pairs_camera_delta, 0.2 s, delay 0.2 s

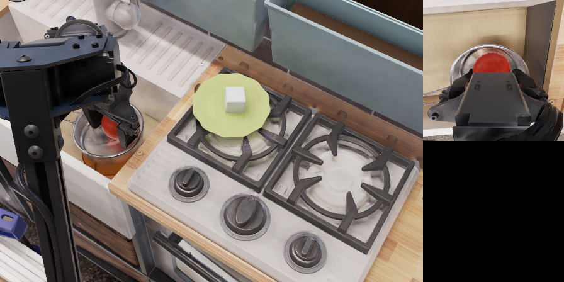R -133 -19 759, 1 58 81, 80 49 -36, 50. Camera 600, 0 -54 -84

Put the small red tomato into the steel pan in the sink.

position x=+0 y=-37 z=-68 rotation rx=+1.6 ry=-0.2 rz=+0.4 grip=-1
